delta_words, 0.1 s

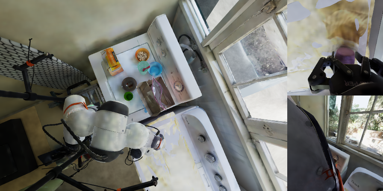R 28 1152 -257, 21 98 3, -11 -1 99, 76. Camera 1171, 0 100 8, 100 0 0

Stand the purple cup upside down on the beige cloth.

R right 4 up 2 near 2 tipright 1 close 41
